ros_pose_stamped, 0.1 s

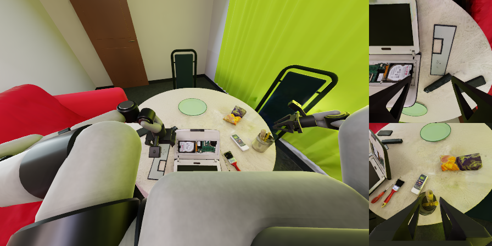R 447 -434 186, 42 58 -70, 74 -67 -11, 41. L 344 173 156, 0 -2 -100, 2 100 -2, 89. Base. Camera 61 61 602, 70 1 -71, 0 -100 -1
right_pose: {position: {x: 0.4473, y: -0.4336, z: 0.1865}, orientation: {x: -0.850, y: -0.355, z: -0.333, w: 0.202}}
right_gripper: {position: 0.0410}
left_pose: {position: {x: 0.3440, y: 0.1729, z: 0.1562}, orientation: {x: 0.011, y: 1.000, z: -0.009, w: 0.002}}
left_gripper: {position: 0.0892}
base: {forward: 0.0000, left: 0.0000, turn_left: 0.000}

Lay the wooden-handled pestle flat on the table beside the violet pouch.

right_pose: {position: {x: 0.4469, y: -0.4324, z: 0.1813}, orientation: {x: -0.846, y: -0.368, z: -0.328, w: 0.204}}
right_gripper: {position: 0.0423}
base: {forward: -0.0001, left: 0.0000, turn_left: 0.000}
